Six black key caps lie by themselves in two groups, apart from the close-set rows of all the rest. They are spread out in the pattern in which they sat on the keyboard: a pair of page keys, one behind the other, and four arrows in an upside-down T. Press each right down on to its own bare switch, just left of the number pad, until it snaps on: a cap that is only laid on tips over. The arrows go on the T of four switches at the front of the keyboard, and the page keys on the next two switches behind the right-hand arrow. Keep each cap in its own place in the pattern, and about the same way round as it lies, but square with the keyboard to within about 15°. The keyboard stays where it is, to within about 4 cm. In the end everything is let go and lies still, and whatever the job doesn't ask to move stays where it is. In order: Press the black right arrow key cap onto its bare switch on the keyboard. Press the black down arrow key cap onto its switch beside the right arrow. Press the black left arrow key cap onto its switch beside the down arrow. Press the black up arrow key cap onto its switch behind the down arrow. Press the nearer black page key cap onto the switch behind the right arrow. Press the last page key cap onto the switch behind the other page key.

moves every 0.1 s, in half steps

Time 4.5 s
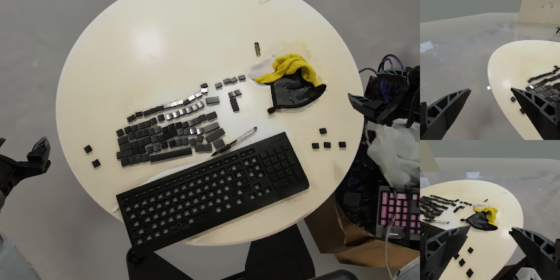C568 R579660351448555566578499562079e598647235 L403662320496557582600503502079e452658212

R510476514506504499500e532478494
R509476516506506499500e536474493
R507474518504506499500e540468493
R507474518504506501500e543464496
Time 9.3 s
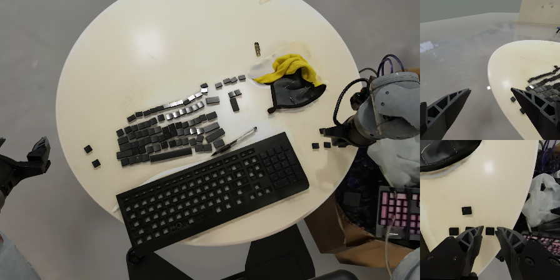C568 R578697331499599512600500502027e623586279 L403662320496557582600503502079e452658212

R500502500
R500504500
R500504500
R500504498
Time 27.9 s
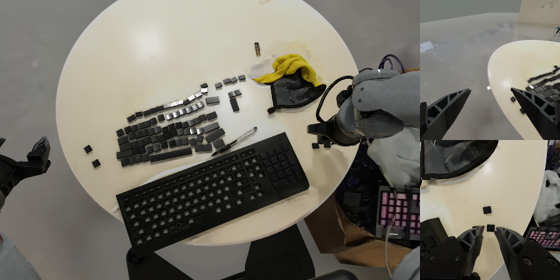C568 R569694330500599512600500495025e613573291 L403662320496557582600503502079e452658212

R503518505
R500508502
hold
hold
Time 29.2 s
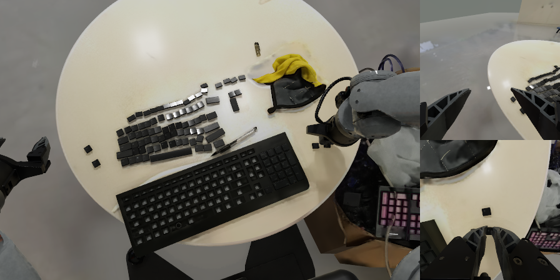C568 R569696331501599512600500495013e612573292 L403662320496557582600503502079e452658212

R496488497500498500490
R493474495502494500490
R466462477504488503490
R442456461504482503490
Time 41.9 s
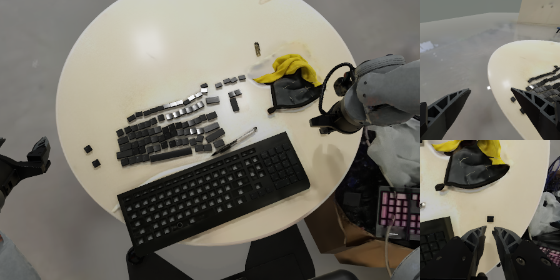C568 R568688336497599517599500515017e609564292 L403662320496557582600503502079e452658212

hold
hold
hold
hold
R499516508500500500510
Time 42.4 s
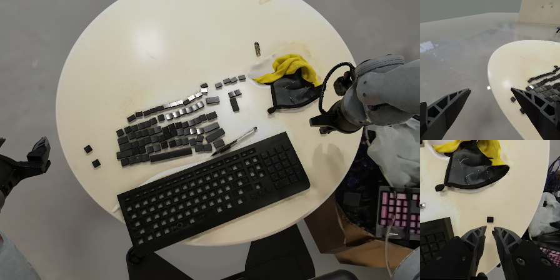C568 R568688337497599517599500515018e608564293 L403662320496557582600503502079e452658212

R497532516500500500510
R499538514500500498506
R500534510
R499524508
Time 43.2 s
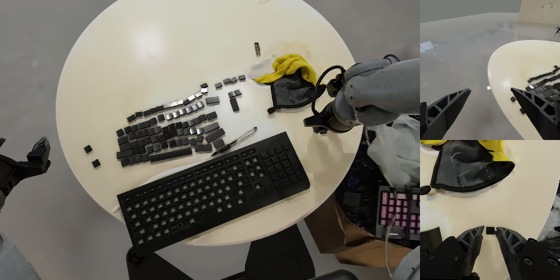C568 R567696340498599517599500515026e604568298 L403662320496557582600503502079e452658212

hold
R500500502500500500482
R500500500500500500482
R500500500500500500490
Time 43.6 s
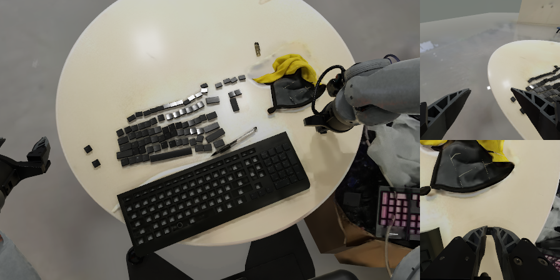C568 R567696340498598517599499515013e604568299 L403662320496557582600503502079e452658212

R500500500500500500495
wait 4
R496490497
R495478495500498502490
R475464479502494502490
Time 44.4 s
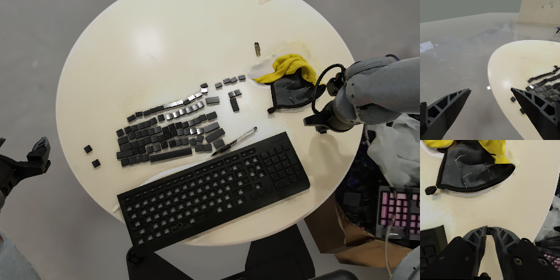C568 R566693339497598517599500516013e604567297 L403662320496557582600503502079e452658212

R460456466504492501490
R433460445504490501490
R419466432504488503490
R409478422502484502490
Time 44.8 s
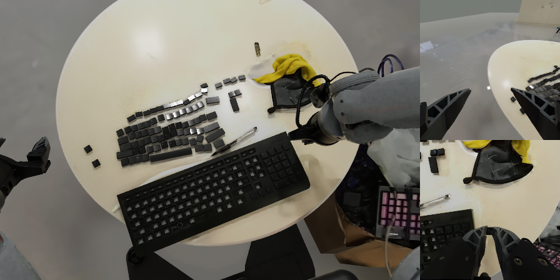C568 R553686328495598520597500523013e604563297 L403662320496557582600503502079e452658212

R411484424502486500490
R411496420502486500490e458510537
R410502418502484502490e449520543
R421508422500486502490
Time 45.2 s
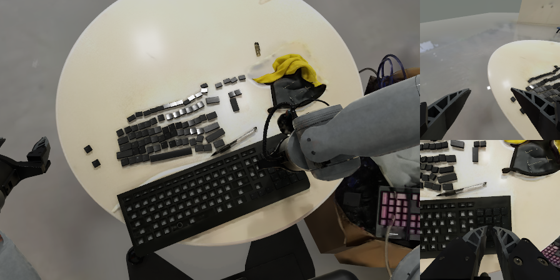C568 R538685316493597522595500530013e596564302 L403662320496557582600503502079e452658212

R433510432500486500490
R450514450500490500490
R461516460498492500490
R477516473
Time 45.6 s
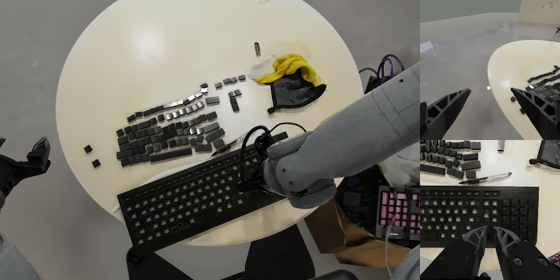C568 R527687306491597522593500536013e585568309 L403662320496557582600503502079e452658212

R487514485
R497508495
hold
hold
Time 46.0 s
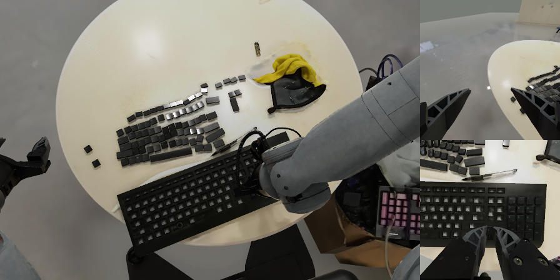C568 R525689304491597521593500537013e582569311 L403662320496557582600503502079e452658212

hold
R502504500
R504508501
R504510499
R504508499
R502506498e485494503
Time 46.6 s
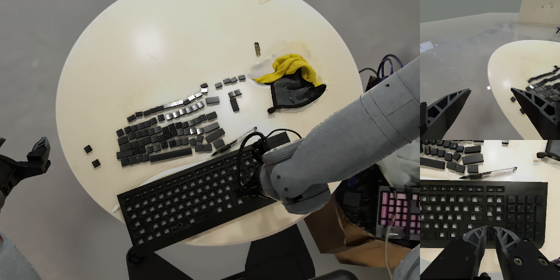C568 R525690304491597521593500537013e582570311 L403662320496557582600503502079e452658212

R500508500e481492505
R502508502
R502508502
R502510500
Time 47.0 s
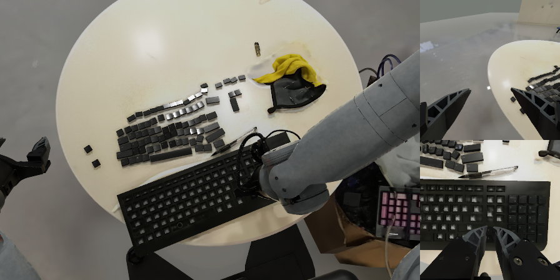C568 R525692304491597522593500537013e579569312 L403662320496557582600503502079e452658212

R502510500
R502506498
Re489494502
Re489494502
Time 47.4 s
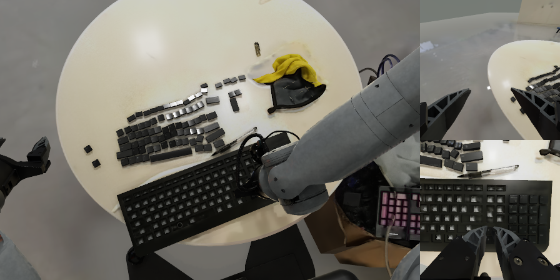C568 R525692304491597522593500537013e578570312 L403662320496557582600503502079e452658212

R500500500
hold
hold
hold
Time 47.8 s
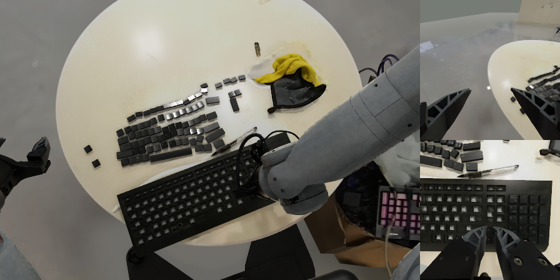C568 R525692304491597522593500537013e578569312 L403662320496557582600503502079e452658212

R500498500500500500514 L500500500500500500460
L500500500500500500460
R500488498 L500500500500500500460
R500480498500500500492 L500500500500500500480
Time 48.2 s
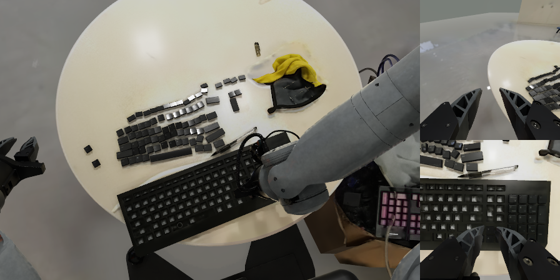C568 R525691304492597521593500537024e579568311 L403662320496557582600503502030e452658213

R512464514506500503490 L500500500500500500492e513502515
R523454529509500504494 Le517502517
R550450556515500507500 L500496502
R566452580519500508500
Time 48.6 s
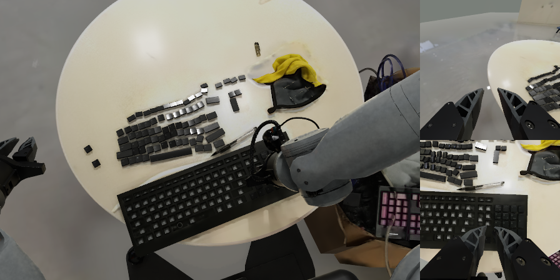C568 R532683311488595529592500539016e589561305 L403662320497557582600503502026e454659215

R586458596521504508500
R587460602523502508500
R594464605523504508500 Le515502517
R594468605523504508500 Le519502520
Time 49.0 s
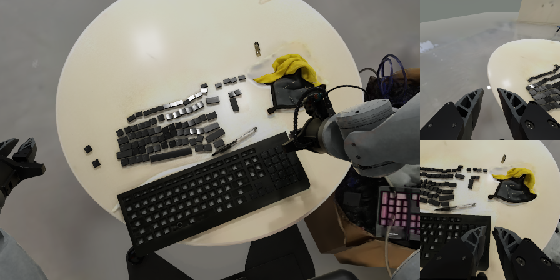C568 R548676331481589542592500539016e605555290 L403662320496557582600503502026e455659216

R586474594521504508500
R576478582517502505500e532498459
R554486559511502504500e523502474
R537490542509502504500
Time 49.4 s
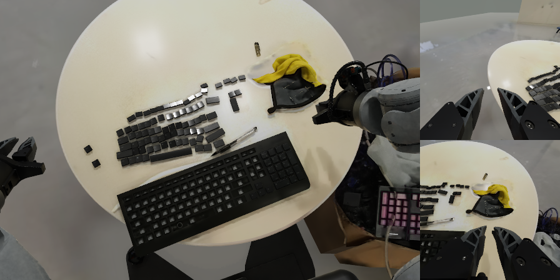C568 R561672345479583551592500539016e611554283 L403662320496557582600503502026e456659217

R517496519
R509500506
hold
hold
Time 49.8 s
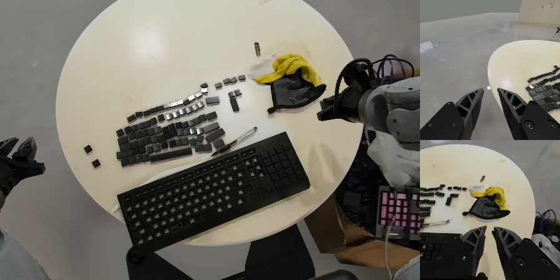C568 R563672347478582553592500539016e611554282 L403661320496557582600503502026e456659217

hold
L500498502e498500500
L501494506502500502500e494500497
L502488513505502507500e489500492
L505482517506504509500e485498485
L506476522508504510500e479498482
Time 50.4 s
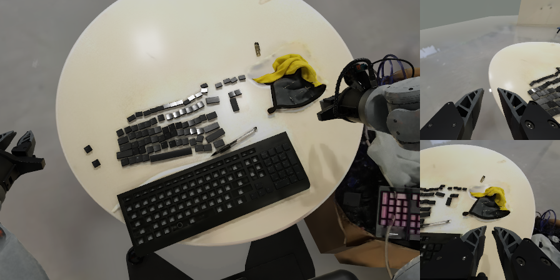C568 R563672347478582553592500539016e611554282 L403658323495553584600507502026e454659215

L511472527510504510500e474496479
L517472528512504510500e470494474
L523474529512504510500e469492472
L529476528511506508500e465490471
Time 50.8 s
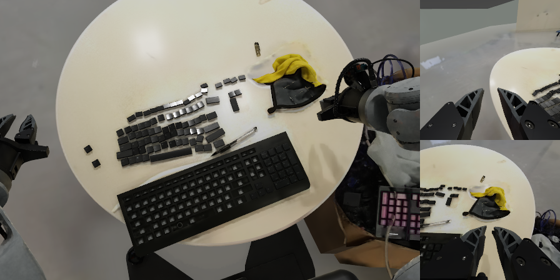C568 R563672347478582553592500539016e611554282 L406652329493545589599514501026e448657210

L535480529509506506500e460488472
L540486526509504504500e459486470
L545496521508502501500e460484466
L548508513505502497500e458480466
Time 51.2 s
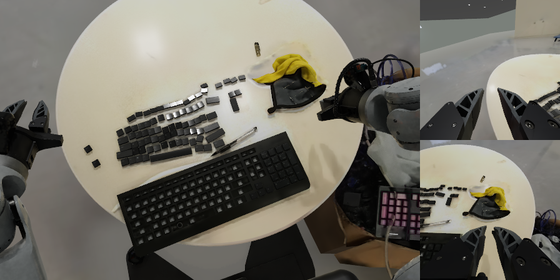C568 R563672347478582553592500539016e611554282 L413648334493537592599515501026e440654205

L549518507499502494500e457478467
L547532501496500491500e457476469
L546544492492496490500e459474470
L542560483488494490500e461472470
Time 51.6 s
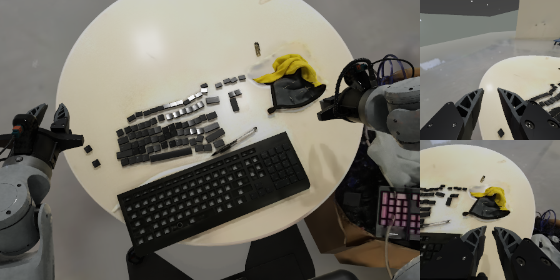C568 R563672347478582553592500539016e611554282 L421654334493540591600508504026e431650199

L541568475484494489500e463470471
L535578464480494488500e464470473
L533580455478492490500e466470475
L526584448475490491500e470470478
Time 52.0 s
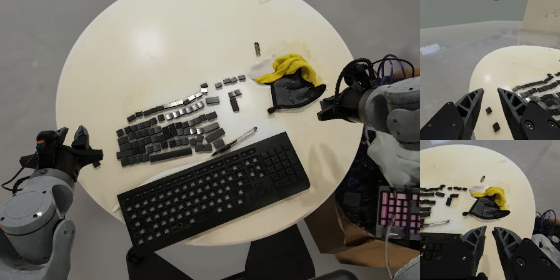C568 R563672347478582553592500539016e611554282 L426669327490553584599501511026e424644194

L525582444473492493500e471472482
L519580441473492493500e474474485
L515570442476492496500e478476486
L510562445478494498500e482478488
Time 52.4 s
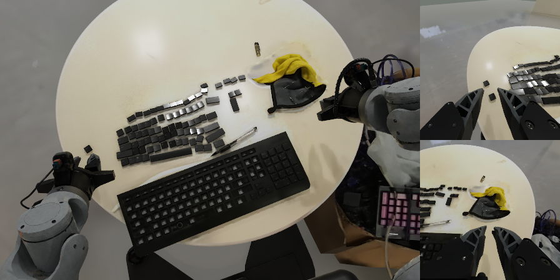C568 R563672347478582553592500539016e611554282 L429683316488567574598499518026e420639191

L509550451480496498500e485482491
L507536461486496499500e489488494
L507522475490498498500e495492495
L506512489e496496497
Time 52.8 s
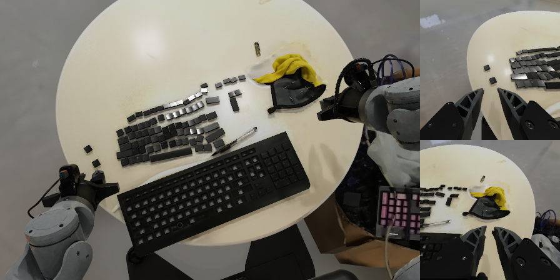C568 R563672347478582553592500539016e611554282 L430689310487573567598499520026e418637190

L501504496
hold
L500502498
L500504498
L500502498
L501502496
L501502496
L500504498
L502502498
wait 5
L502506509487482495500
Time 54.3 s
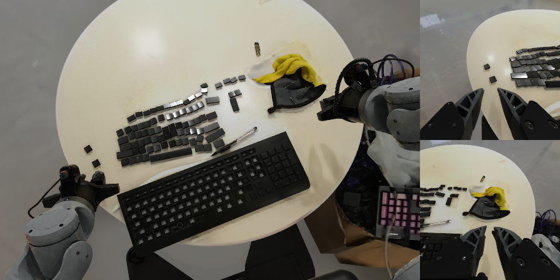C568 R563672347478582553592500539016e611554282 L430690309485575564597500523026e420639193

L505508519472464489500
L511504537472458485500
L502506541474458487500e559552619
L500512535480468490500e512514598
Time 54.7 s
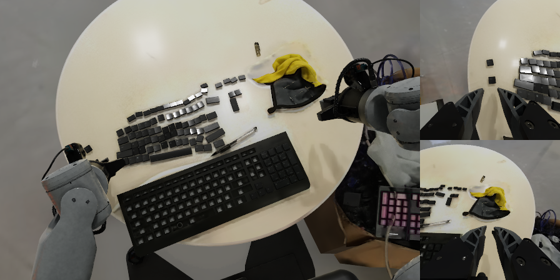C568 R563672347478582553592500539016e611554282 L431693314478588542587499549026e434653210

L492512531486480497500
L496514522493490497500
L495514513496494497500e473486523
L493510507e457478512
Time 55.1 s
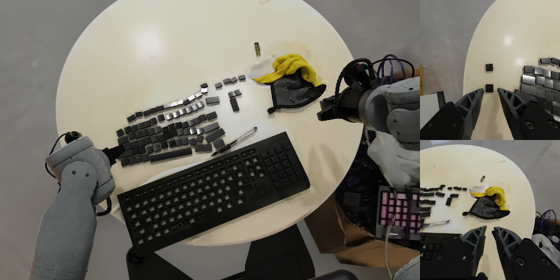C568 R563672347478582553592500539016e611554282 L430695318477590536583499556026e432652219

L491506502
L498504502
Le489494504
Le489494502
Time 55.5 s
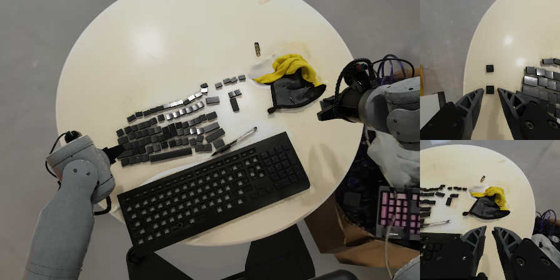C568 R563672347478582553592500539016e611554282 L430696318476590536583500556026e429650220

hold
hold
hold
hold
L500500500500500500481
